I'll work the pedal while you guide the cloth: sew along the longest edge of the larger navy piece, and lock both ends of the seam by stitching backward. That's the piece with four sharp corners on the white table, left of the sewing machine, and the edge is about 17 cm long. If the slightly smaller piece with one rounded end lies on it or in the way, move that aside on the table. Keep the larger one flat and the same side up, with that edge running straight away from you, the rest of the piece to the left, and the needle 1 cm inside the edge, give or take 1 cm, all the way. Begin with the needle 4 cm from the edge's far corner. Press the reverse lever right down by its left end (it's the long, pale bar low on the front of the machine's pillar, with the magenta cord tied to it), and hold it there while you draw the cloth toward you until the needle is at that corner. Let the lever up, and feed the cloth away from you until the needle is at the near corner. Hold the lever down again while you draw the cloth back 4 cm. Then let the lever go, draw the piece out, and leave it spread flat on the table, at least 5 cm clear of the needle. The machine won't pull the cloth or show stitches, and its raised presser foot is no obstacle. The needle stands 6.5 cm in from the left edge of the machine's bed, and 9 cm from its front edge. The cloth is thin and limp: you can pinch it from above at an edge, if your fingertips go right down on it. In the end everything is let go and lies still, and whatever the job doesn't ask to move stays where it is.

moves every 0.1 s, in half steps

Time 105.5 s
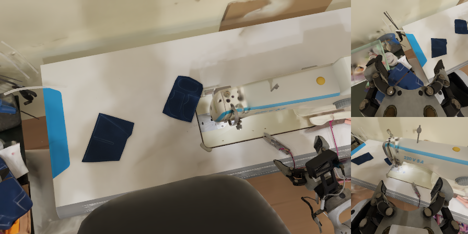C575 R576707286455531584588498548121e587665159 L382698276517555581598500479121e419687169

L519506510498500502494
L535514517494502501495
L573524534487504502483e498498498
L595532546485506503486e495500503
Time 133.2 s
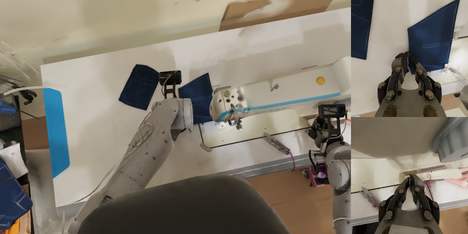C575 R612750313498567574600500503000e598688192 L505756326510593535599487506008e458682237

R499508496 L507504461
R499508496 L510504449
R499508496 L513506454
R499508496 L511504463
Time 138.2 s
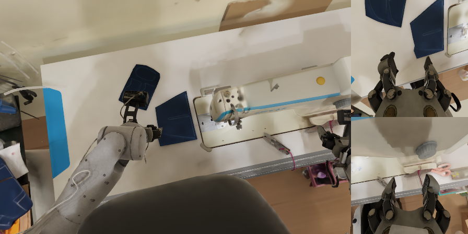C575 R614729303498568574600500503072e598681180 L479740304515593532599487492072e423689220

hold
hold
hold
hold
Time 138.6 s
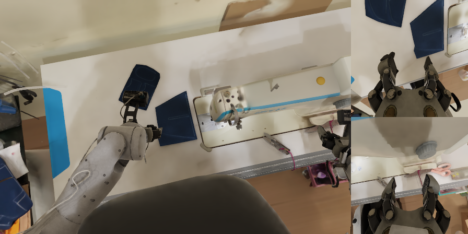C575 R614729303498568574600500503072e598681180 L479740304515593532599487492072e423689220

done
